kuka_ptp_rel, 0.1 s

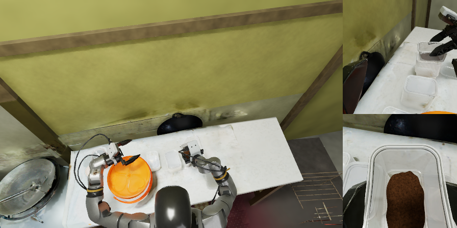R joints -45 -38 7 -19 105 73 -61, 345 -95 198, 72 25 -64, 31 -95 -1, 70. L joints -37 74 4 6 -62 33 -65, 320 167 331, 46 -88 -10, -89 -46 -2, 81. Camera -100 7 1187, 57 -2 -82, -7 -100 -2

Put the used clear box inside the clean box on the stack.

R: PTP_REL {A1 0.34, A2 0.16, A3 -0.12, A4 -0.42, A5 -0.55, A6 0.00, A7 0.36}
R: GRIP(67.8)
L: GRIP(81.8)
